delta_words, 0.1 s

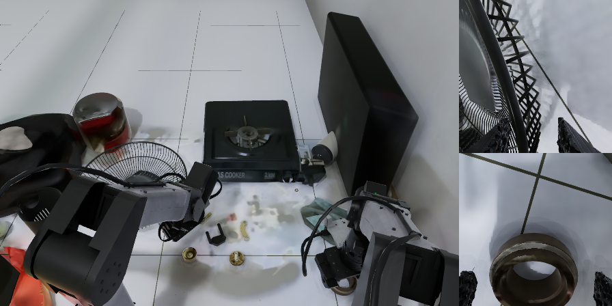R 247 714 321, 0 100 1, 96 0 26, 85. L -165 707 468, -47 76 44, 53 65 -55, 37. Camera 745, 0 72 70, 100 0 0

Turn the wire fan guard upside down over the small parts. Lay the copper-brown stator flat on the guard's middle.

R down 12 away 1 tipnear 1 open 1 L down 7 away 5 tipnear 1 cw 1 tipright 2 open 1
